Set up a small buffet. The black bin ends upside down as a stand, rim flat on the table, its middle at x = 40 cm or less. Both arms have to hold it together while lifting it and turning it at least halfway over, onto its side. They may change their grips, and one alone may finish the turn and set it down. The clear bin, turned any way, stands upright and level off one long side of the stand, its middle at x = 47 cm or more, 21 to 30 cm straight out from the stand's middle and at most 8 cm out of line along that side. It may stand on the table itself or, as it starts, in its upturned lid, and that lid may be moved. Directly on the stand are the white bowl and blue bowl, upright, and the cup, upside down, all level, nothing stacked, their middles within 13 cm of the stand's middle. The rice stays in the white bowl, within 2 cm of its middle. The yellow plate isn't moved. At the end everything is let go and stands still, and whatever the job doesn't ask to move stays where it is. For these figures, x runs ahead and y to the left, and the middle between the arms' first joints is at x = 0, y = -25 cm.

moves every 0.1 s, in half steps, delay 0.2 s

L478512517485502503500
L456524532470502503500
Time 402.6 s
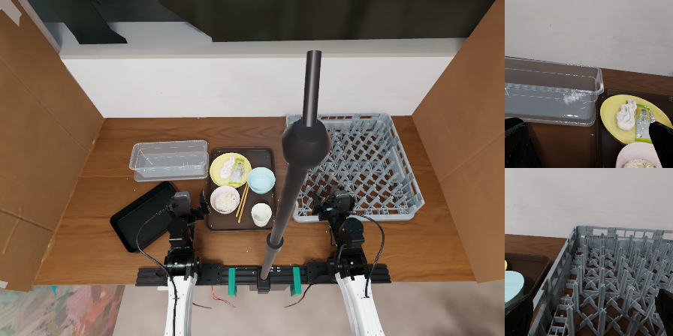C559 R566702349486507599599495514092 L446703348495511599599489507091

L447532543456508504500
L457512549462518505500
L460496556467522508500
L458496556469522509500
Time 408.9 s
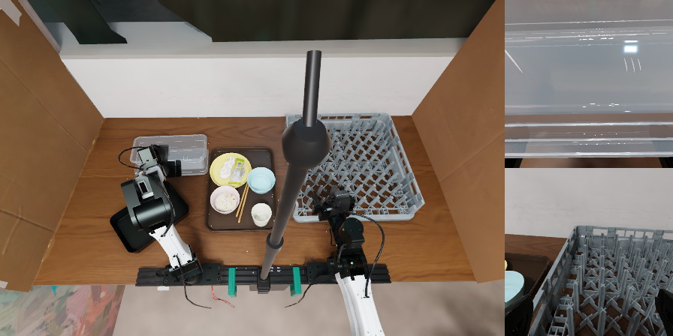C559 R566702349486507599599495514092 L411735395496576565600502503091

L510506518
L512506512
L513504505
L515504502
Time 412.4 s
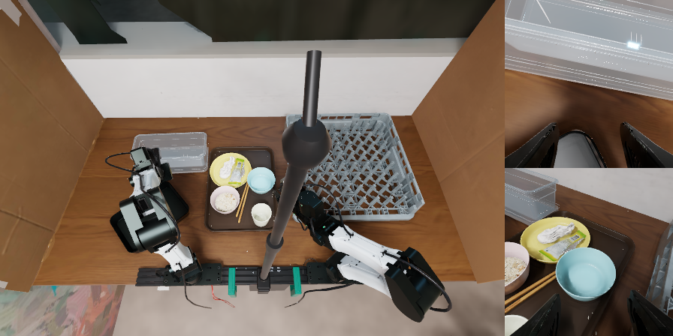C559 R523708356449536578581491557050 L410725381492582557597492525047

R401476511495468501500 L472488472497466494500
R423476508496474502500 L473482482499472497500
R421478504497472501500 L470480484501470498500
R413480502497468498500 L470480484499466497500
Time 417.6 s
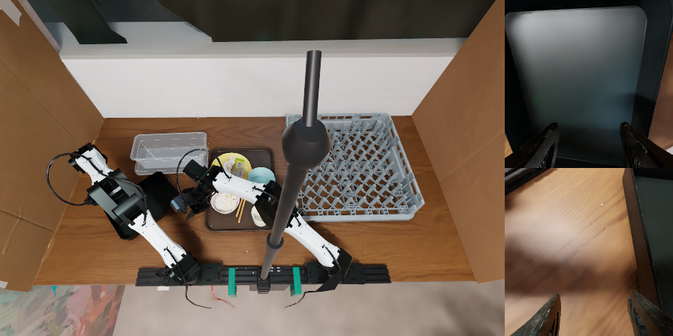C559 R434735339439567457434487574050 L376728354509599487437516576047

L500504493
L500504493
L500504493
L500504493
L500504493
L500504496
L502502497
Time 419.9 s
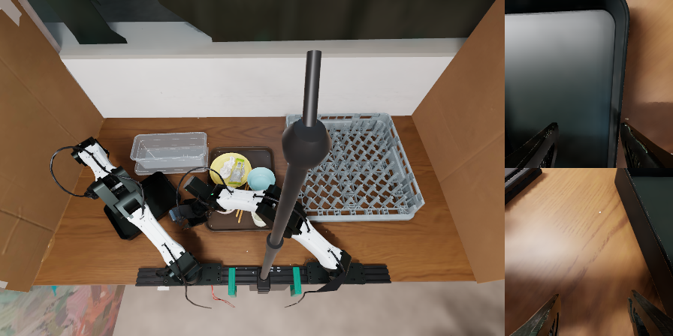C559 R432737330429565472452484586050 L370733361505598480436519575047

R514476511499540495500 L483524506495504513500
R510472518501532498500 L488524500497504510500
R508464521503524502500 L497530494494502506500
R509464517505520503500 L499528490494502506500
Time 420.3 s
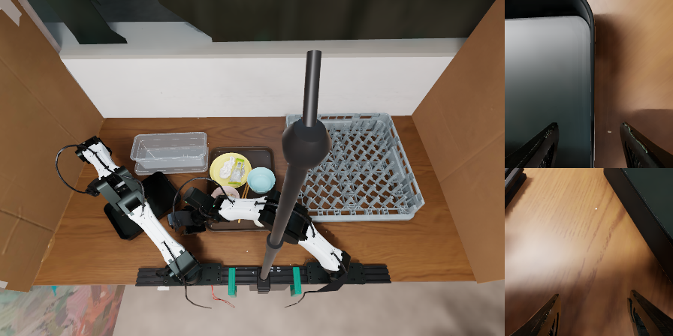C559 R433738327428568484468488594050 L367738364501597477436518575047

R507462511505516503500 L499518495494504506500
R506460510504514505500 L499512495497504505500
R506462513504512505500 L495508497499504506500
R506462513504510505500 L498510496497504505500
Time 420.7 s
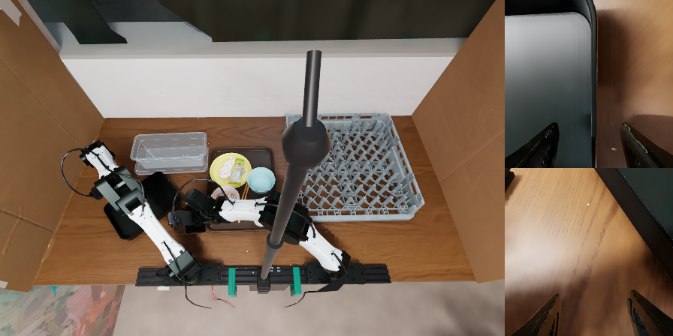C559 R433738327428569488473488596050 L368743363501597476436519574047

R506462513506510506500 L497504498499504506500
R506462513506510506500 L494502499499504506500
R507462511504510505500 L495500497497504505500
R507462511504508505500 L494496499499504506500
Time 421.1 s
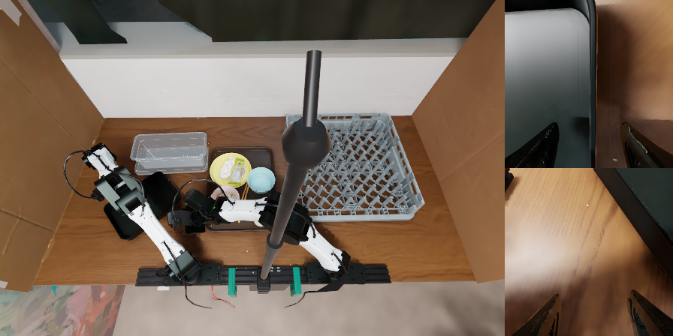C559 R433738327428569489474488596050 L368746362501597476436519574047

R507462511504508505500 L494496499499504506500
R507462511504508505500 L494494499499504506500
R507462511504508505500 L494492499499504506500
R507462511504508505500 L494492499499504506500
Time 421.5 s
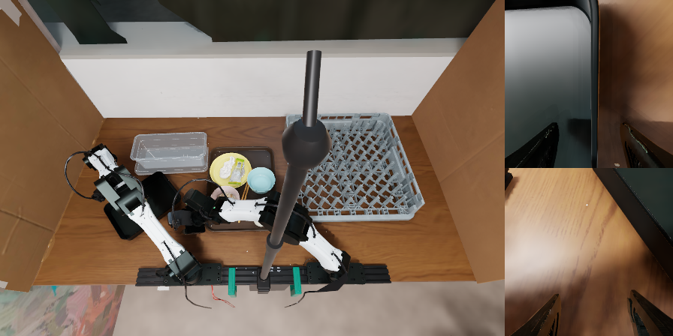C559 R433738328428569489474488596050 L368747362501597476436520574047

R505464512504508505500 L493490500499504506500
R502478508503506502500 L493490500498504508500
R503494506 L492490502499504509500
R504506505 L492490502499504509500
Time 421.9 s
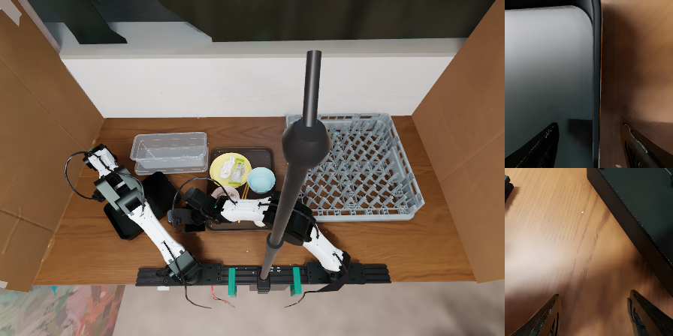C559 R433733328426567492477487596050 L368747362501597475436520574047

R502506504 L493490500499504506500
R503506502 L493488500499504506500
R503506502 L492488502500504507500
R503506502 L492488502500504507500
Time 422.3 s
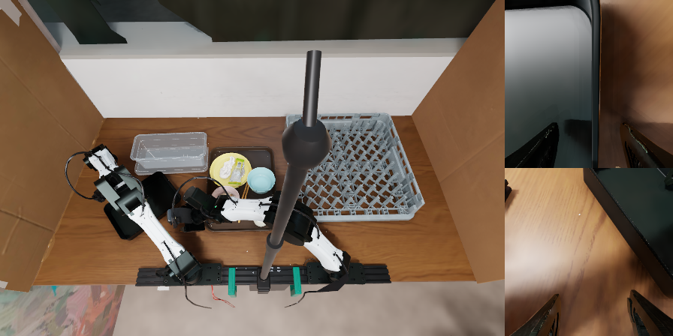C559 R433733329426567493478486596050 L368747362501597475436520574047

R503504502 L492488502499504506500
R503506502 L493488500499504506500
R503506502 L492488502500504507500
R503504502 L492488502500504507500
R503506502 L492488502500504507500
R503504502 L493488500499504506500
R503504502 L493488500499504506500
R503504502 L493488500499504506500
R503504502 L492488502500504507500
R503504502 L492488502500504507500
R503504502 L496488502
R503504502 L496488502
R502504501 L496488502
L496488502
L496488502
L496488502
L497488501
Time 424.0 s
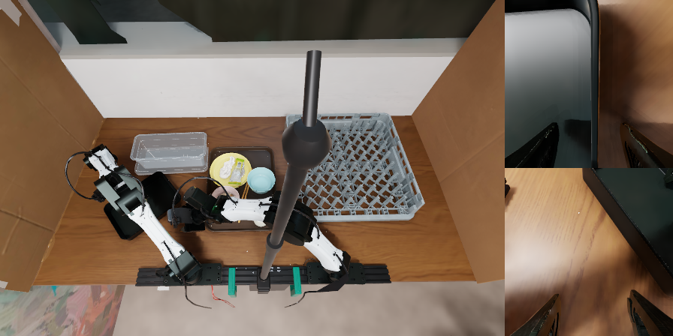C559 R433733329427567493478486596050 L368747362500597475436519575047

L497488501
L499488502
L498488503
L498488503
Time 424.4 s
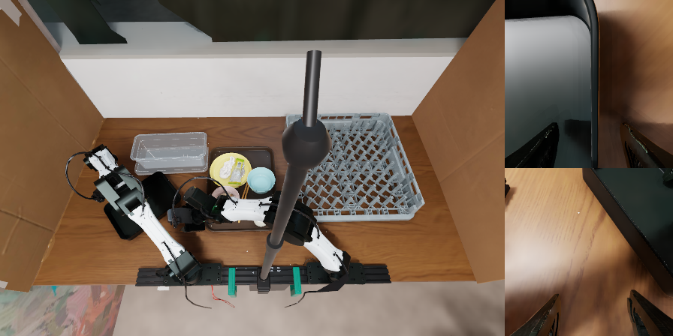C559 R433733329427568493478486597050 L367747361499597474437519575047

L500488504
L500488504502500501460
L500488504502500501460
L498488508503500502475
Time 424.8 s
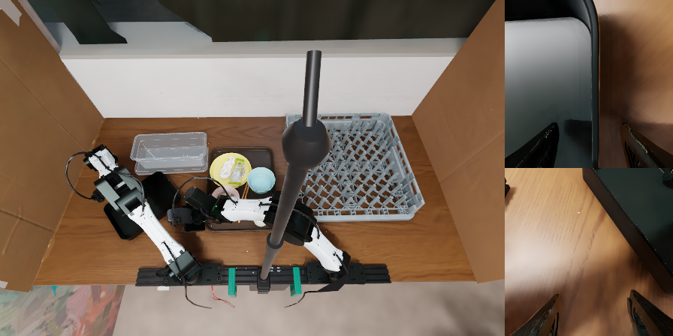C559 R433733329427568493478486597050 L367747361499596474437519575036

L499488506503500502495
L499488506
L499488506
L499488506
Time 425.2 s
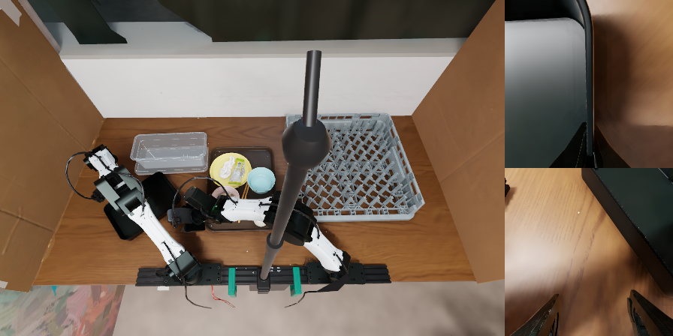C559 R433733329427568493478486597050 L367747361498596474437519575003

L517490510503512499498
L537490515503526499498
L556492519503538499498
L567492521501544498498
L569494520499546497498
L564494517500544496498
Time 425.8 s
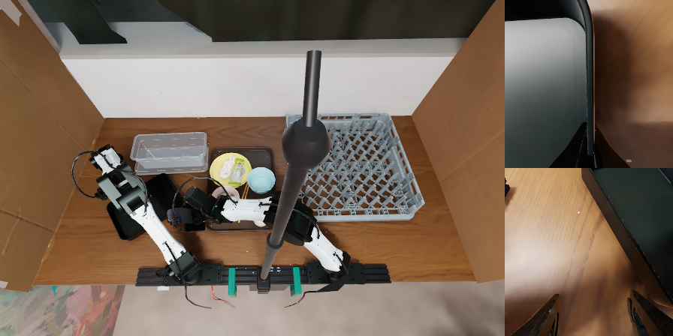C559 R433733329427568493478486597050 L372747363493597475445517582003

L563496516500544496498
L563496516500544496498
L555496516500540496498
L549496515499534495498
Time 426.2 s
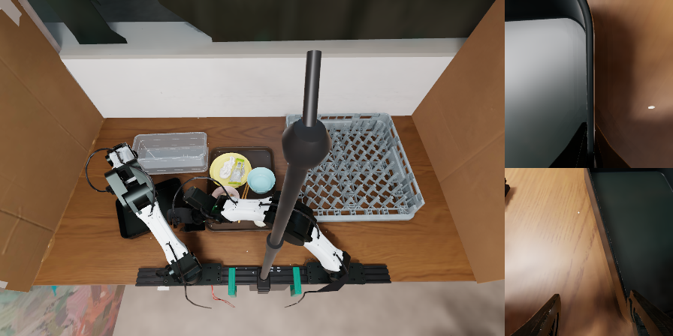C559 R433733329427568493478486597050 L381747365487597477465517592003

L536496510500524496498
L527496509501518494498
R485518498 L519496507501512494498
R473532498 L514496508503508495498
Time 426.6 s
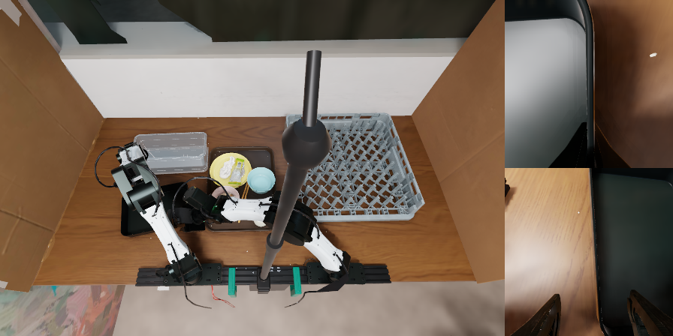C559 R433733329427568493478486597050 L388747366484596478480518596003

R472534500 L514496508503506495498
R467538497 L515496506503504495498
R464532495 L514496508503504495498
R459526494 L514496508503504495498
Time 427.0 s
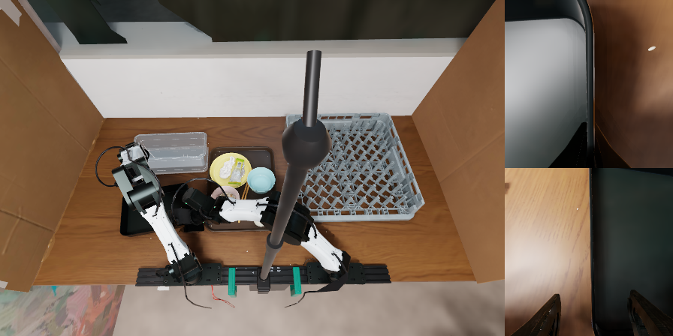C559 R432737329427569493478487597050 L388747366484596478483519597003

R465524496 L512496507503504495498
R472522497 L512496507503504495498
R473520498 L512496507503504495498
R472518497 L512496507503502495498
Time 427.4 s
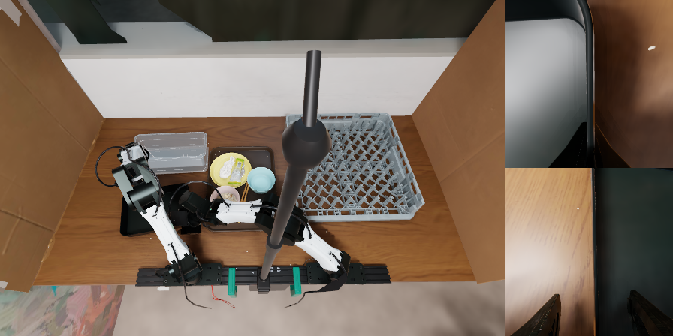C559 R429740329428569493478487597050 L388747366484596478483519597003

R473518495 L512496507503502495498
R477516496 L511496509503502495498
R477516496 L511496509503502495498
R476516497 L511496509503502495498
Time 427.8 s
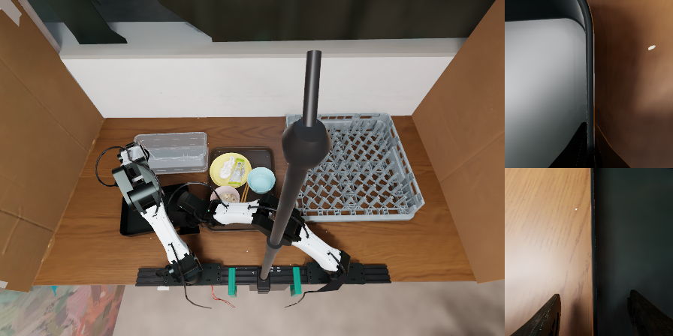C559 R427742329427569493478487597050 L388747366484596478483519597003

R479512497 L511496509503502495498
R481510496 L511496509503502495498
R484508495 L511496509503502495498
R483508497 L511496509503502495498
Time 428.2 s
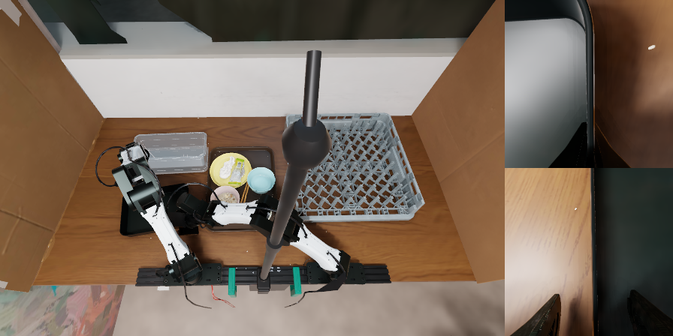C559 R426743329428569493479487597050 L388747366484596478483519597003

R486508496 L508496507
R484508495 L504496505
R486510496 L501498505
R486510496 L501498505
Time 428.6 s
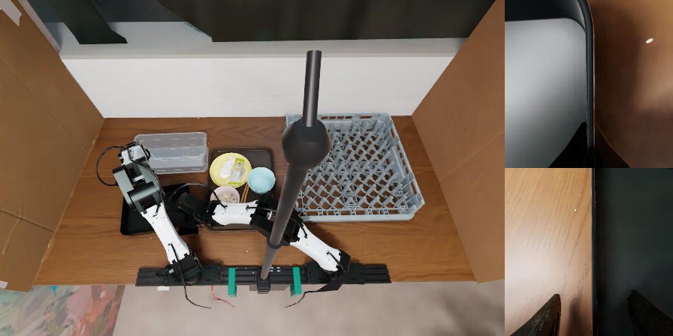C559 R426743329427568493479487597050 L389747367484596479485519597003

R486510496 L501498505
R486510496 L501498505
R486510496 L500498504
R489508496 L500498504
R490506497 L500498504
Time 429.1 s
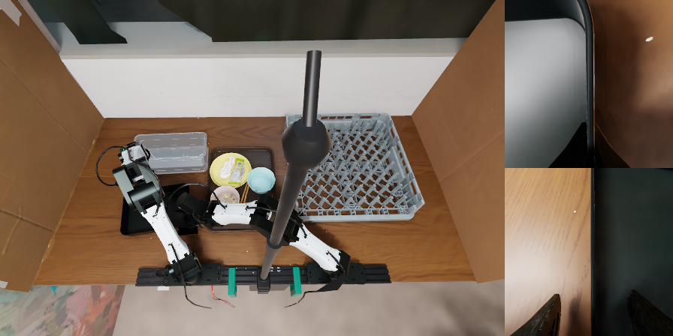C559 R425744329427568493479486597050 L389747367484596479485519597003

R490506497 L500498504
R490506497 L500498504
R490506497 L500498504
R490508497
R495508497
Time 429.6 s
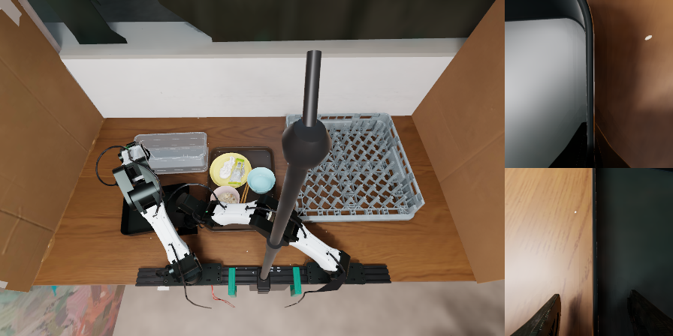C559 R425744329427568494478486597050 L390747367485597479485519597003

R497508498
R497508498
R497508498
R497508498
R497508498
R497508498
R498508496
R499508497
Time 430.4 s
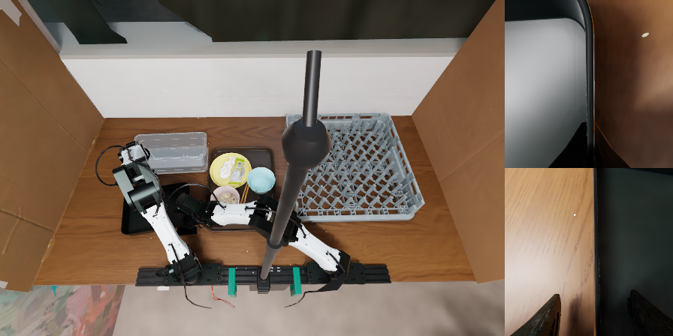C559 R424743329426567494478486597050 L390747368486597480485518597003

R501508498
R501508498
R501508498500500500460
R502508497500500500460
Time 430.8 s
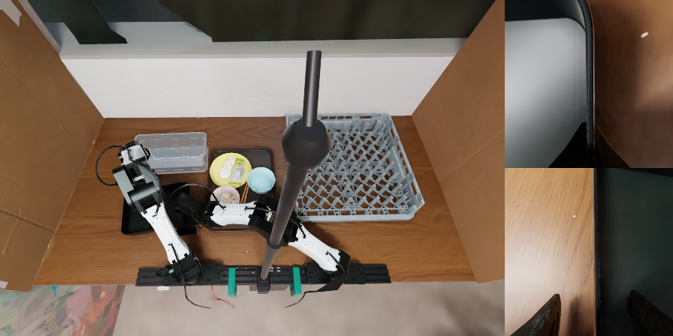C559 R424744329426567494478485597050 L390747368486597480485518597003

R505510496499500497471
R506514494498500496489
R506512497
R506512497
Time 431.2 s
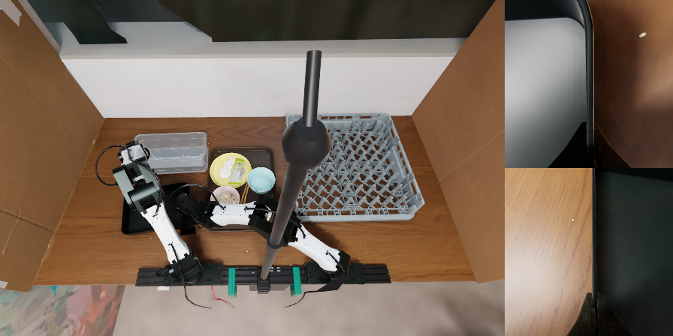C559 R423743329425566494479484596003 L390747368486597480485517597003

R506512497
R510490503504496498497 L499474502503496502498
R513468510508494498497 L499448506510494503498
R516454516516490500497 L498422511517492503498
R517438522524488503497 L496396514525490505498
R519442523535486504497 L498382515534488509498
R523454523541486506497 L504382514542488508498
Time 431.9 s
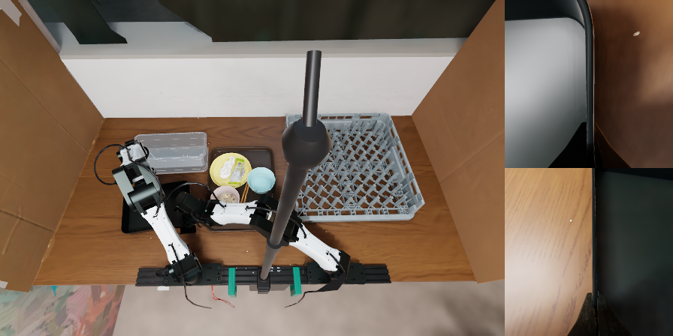C559 R423740330426567495478482596003 L390743369486598484484514598003

R526472515536488502497 L508414507534490506498
R532482517535488500497 L513426501533490503498
R534488518538488499497 L517430499536490502498
R531492514533488499497 L515442497528490503498
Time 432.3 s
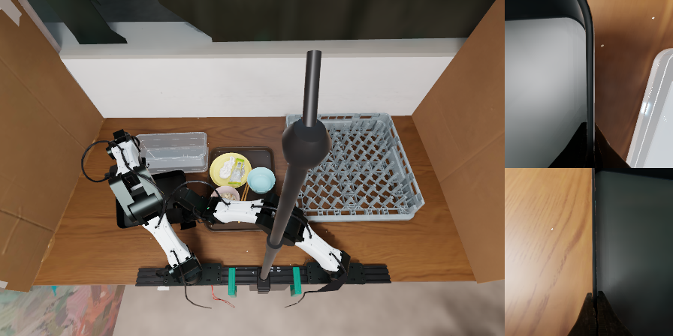C559 R424732334422562504476463590003 L389725371480598502479494598003

R531484518537488501497 L518428497533490503498
R532484524541488501497 L516424496537490504498
R531492518534490497497 L515442495531490502498
R531488523538488499497 L517434494533490503498
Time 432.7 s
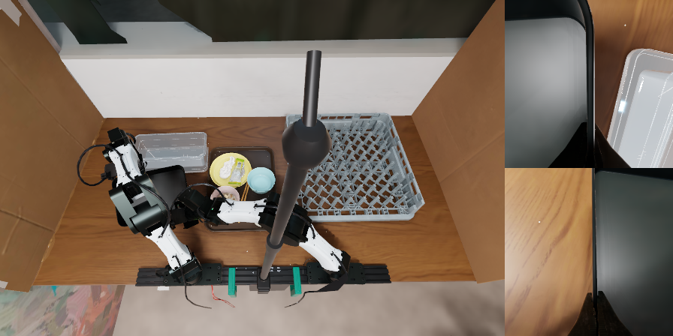C559 R425729337419558512475448582003 L390715371476596517477477595003

R532488528542488499497 L517430494539490505498
R534486534550486502497 L520416493547488507498
R534480536555486502497 L523410493550488506498
R532478540555486502497 L525412489550488506498
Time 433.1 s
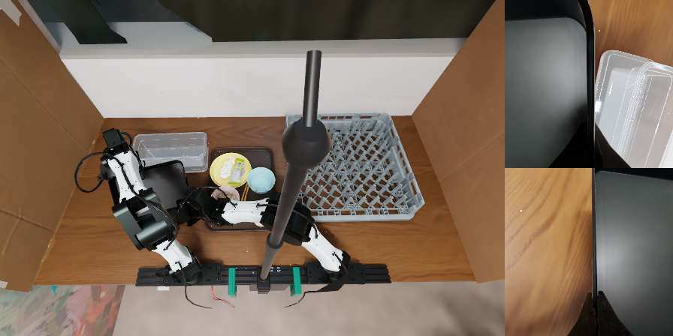C559 R426726341416550519475432569003 L391704370470589534475459588003

R530482539555486502497 L525418489550490506498
R529484541553488501497 L526426487550490506498
R527484541553488501497 L525428485547490507498
R525484545552486503497 L525434485547490507498
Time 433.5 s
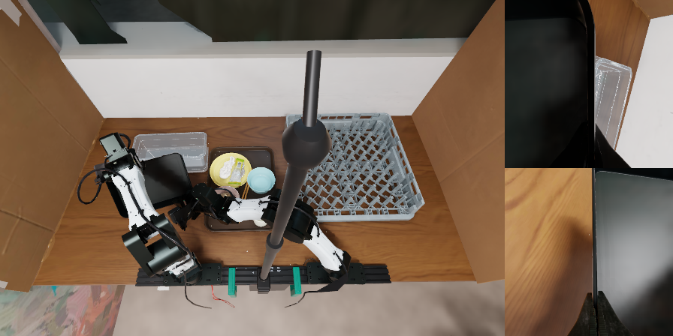C559 R428721348411537526479415548003 L393689369461574554476435572003

R522488545554486504497 L524438484547490507498
R518494548552486503497 L522448483546488509498
R516496547551486504497 L524454484544488508498
R515494546549486503498 L523458481543488509498
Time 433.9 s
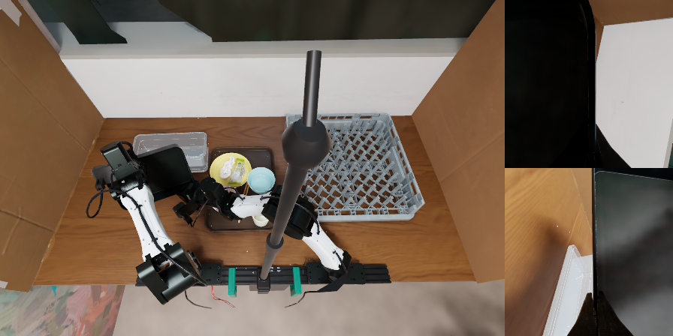C559 R429715356407522531485404522003 L397676366453554570480416550003

R509490547550486506498 L522456478545488510498
R505486550552486507497 L520456477547488511498
R504484549552486507498 L522458478546488513498
R502486548552486507498 L523466477544488512498
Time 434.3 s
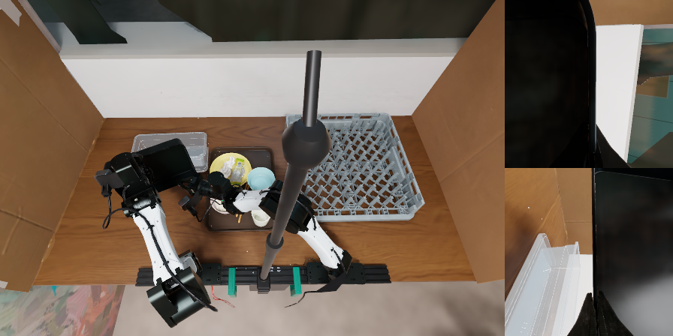C559 R430710365405506530493400497003 L401668363446531579485405527003

R500486547550486509498 L523470477544488512498
R499486546549486508497 L523474477544488512498
R501490542545488506498 L520482477540488512498
R502498529536492502498 L516490481531492507498
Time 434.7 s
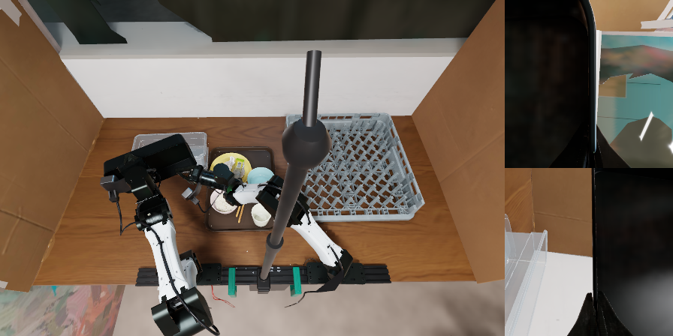C559 R430705373404489525504404473003 L405662360440505580495400502003

R501500522530492501498 L513492487525492505498
R501500522527494502498 L513492489522494506498
R501498522527496502498 L512490491522496506498
R501504517523496500498 L510494492518496506498
